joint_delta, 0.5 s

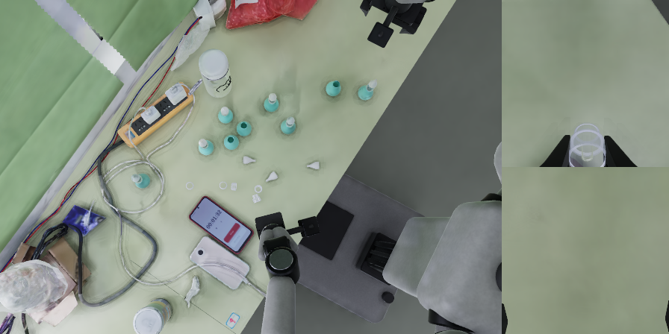R joints -52 98 -68 -106 -3 -3 -56, 293 -464 187, 0 0 -100, 100 -2 0, 89. L joints -58 49 -96 -112 -29 17 -52, 296 111 49, -1 -2 -100, -66 75 0, 18. Camera 362 101 1157, 6 -11 -99, -89 -46 0

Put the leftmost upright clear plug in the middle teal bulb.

L542356681609651582414488
